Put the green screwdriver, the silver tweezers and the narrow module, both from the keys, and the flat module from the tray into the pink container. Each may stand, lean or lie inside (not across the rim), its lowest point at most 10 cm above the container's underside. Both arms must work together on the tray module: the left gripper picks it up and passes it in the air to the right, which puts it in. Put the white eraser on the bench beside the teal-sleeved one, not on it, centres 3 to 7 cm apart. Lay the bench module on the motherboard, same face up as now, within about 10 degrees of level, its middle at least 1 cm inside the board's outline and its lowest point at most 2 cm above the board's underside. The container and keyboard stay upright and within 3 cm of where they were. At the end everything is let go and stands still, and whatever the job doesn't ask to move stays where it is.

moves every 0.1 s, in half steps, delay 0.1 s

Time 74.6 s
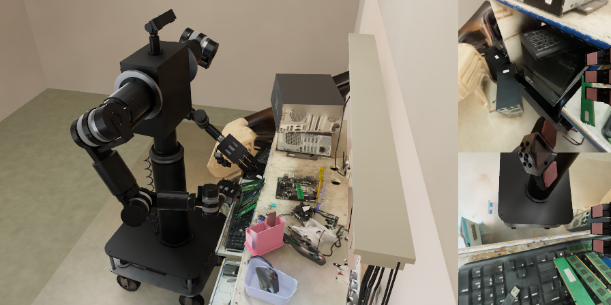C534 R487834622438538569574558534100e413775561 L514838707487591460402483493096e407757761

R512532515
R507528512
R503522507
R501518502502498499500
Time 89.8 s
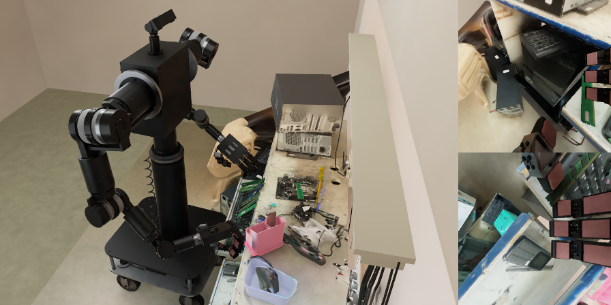C534 R504852565539561569589494455022e386778563 L514838707487591460402483493096e407757761

hold
hold
R500494500
R498488501
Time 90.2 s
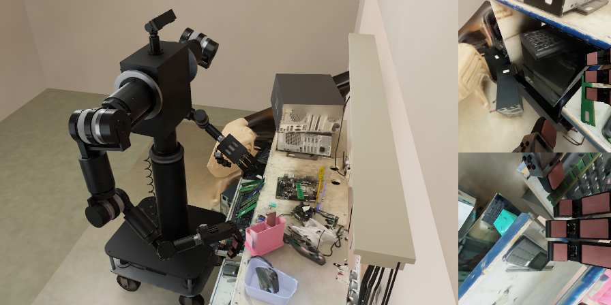C534 R504852565539561569589494455018e386778563 L514838707487591460402483493097e407757761

R492478501
R488468502
R482456504
R476446505
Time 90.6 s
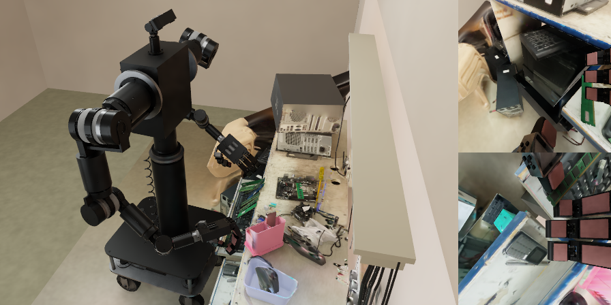C534 R502845566539560569589494455018e380777565 L514838707487591460402483493096e407757761

R478458504
R486472503
R494488502
hold
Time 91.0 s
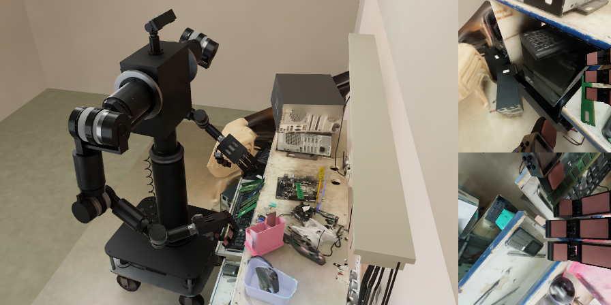C534 R498837566539561569589494455018e371776567 L514838707487591460402483493096e407757761

hold
hold
R503488497493496498500
R509476495489494498500
R519450489478488493500
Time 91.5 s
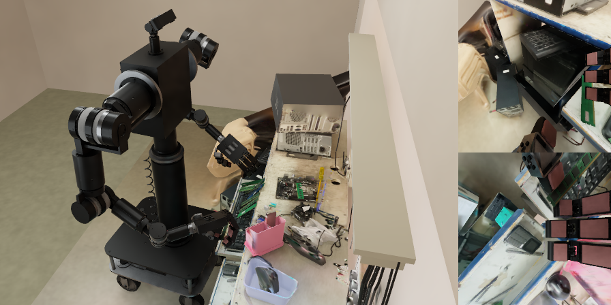C534 R499835566538563568590492457018e371776565 L514838707487591460402483493096e407757761

R529426485466480489500
R535412480457476488500
R540402476452474486500
R544398475451474484500
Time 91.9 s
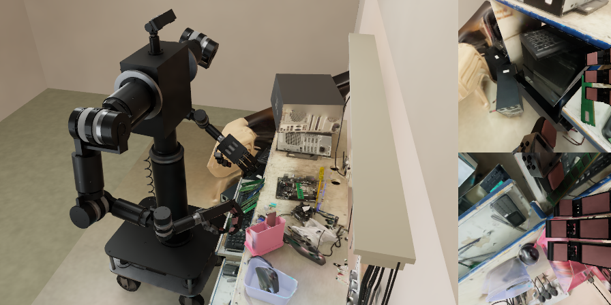C534 R505819563534577554594476476018e372776556 L514838707487591460402483493096e407757761

R544398475449472483500
R546402474447470484500e548488405
R548404474447472484500e559482401
R547408472444472482500
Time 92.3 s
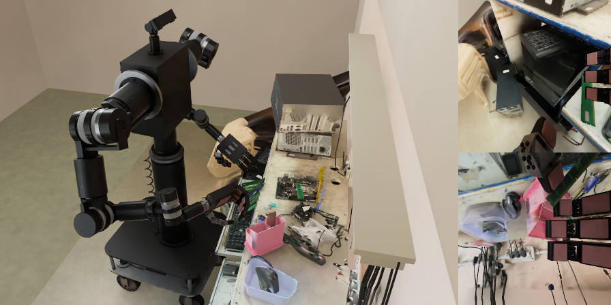C534 R515797558534589529592461510018e381775539 L514838707487591460402483493097e407757761

R547410472445470484500
R547414472447470484500
R550418473446472482500
R548424474447472484500
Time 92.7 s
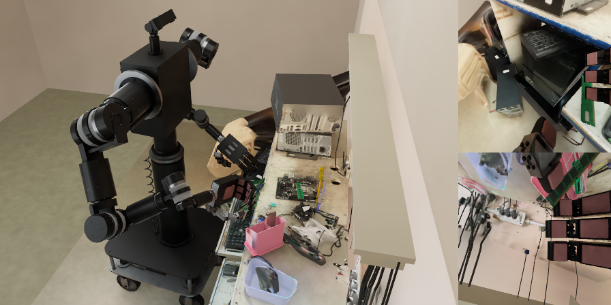C534 R525778552543590499580463547018e397768523 L514838707487591460402483493097e407757761

R548426474448470485500e581444436
R542446476455474487500e566450448
R537466478461478487500
R523502487474486493500
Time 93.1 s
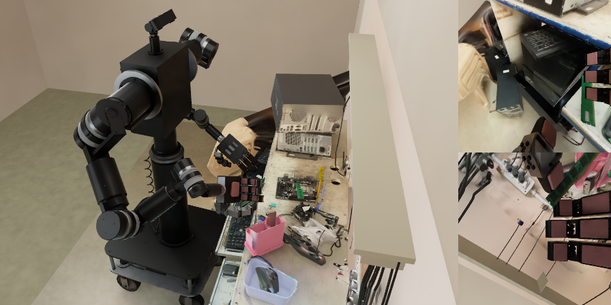C534 R534765547556580477563478575018e412759512 L514838707487591460402483493097e407757761

R512530491486490497500
R501552497494492500500
R496566500497494503500
R496568500499494503500
